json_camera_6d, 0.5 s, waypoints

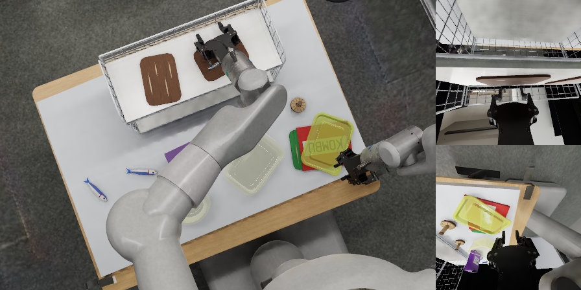R 316 65 1303, -25 23 94, 47 88 -9, 29. L -15 -252 1176, -35 -60 72, -88 48 -3, 49. Camera 1378, 0 -8 -100
{"right": {"position": [0.316, 0.065, 1.303], "rotation": [0.846, -0.421, 0.326, 0.473, 0.876, -0.094], "gripper": 0.029}, "left": {"position": [-0.015, -0.252, 1.176], "rotation": [0.323, 0.645, 0.693, -0.879, 0.476, -0.034], "gripper": 0.049}}

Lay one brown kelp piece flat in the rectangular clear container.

{"right": {"position": [0.316, 0.065, 1.303], "rotation": [0.846, -0.421, 0.326, 0.472, 0.876, -0.094], "gripper": 0.029}, "left": {"position": [-0.015, -0.251, 1.184], "rotation": [0.319, 0.645, 0.695, -0.879, 0.475, -0.038], "gripper": 0.050}}
